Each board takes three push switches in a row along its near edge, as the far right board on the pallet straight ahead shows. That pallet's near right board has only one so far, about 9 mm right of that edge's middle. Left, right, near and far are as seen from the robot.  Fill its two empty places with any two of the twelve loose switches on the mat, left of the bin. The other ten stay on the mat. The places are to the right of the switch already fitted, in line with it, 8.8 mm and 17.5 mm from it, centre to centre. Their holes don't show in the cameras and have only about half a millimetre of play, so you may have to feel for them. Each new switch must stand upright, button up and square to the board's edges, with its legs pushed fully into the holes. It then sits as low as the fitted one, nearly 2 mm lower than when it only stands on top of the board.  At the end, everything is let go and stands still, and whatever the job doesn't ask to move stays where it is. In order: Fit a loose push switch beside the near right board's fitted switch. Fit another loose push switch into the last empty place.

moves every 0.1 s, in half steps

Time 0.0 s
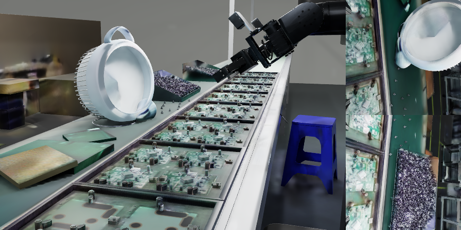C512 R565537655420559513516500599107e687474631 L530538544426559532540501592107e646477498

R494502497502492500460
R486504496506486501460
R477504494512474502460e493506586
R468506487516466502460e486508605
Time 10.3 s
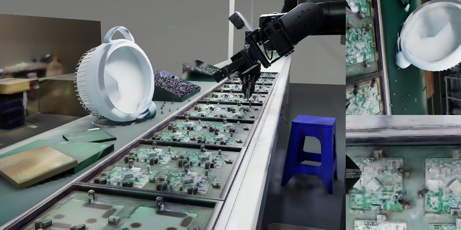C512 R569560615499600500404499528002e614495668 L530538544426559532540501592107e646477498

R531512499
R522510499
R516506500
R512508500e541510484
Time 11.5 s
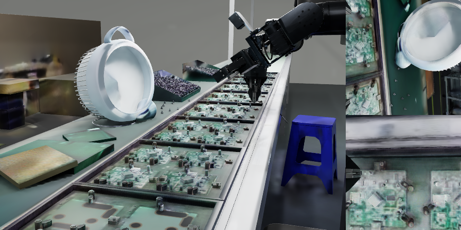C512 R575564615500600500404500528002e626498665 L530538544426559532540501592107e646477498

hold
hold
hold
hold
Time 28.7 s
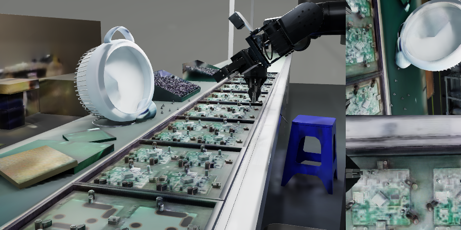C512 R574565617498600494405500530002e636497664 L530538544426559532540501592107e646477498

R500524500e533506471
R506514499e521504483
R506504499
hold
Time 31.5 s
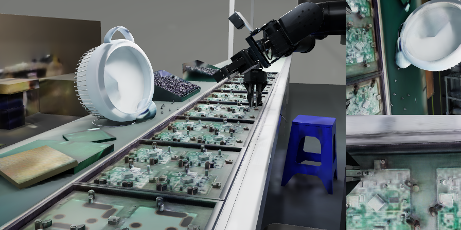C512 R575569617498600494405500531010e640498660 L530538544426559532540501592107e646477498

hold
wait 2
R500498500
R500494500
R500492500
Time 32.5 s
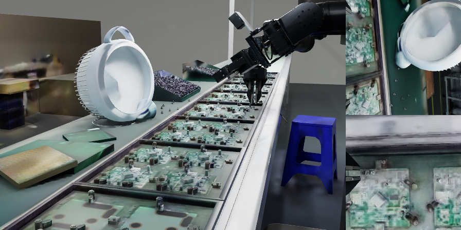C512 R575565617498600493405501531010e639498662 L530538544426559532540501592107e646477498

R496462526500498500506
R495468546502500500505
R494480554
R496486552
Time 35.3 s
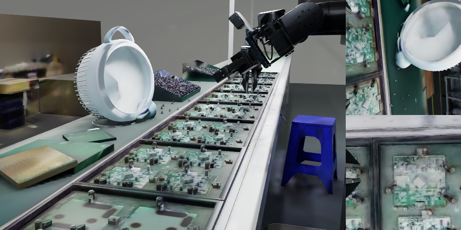C512 R574558636499600494405501530015e641490677 L530538544426559532540501592107e646477498

done
